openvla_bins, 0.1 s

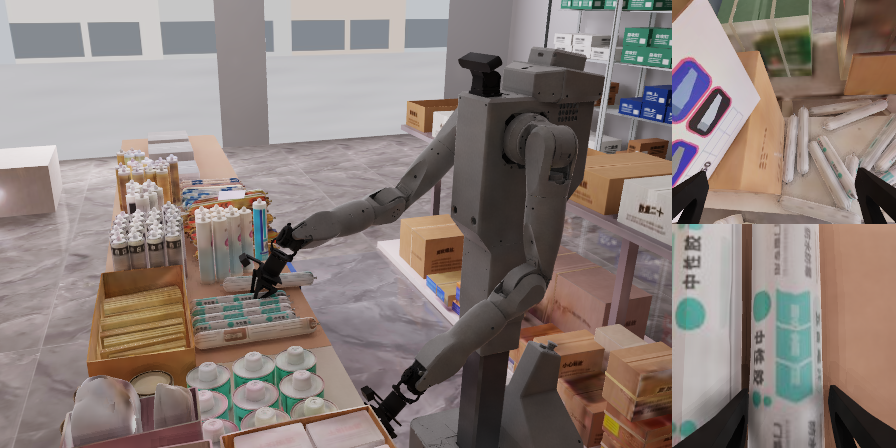R -246 219 1850, -53 83 15, -25 -33 91, 49. L 88 607 1753, -69 71 -12, -33 -16 93, 89. Base. Camera 874, 0 -94 -34

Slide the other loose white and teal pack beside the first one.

129 125 126 127 127 130 139 128 128 128 128 128 128 253 128 128 128
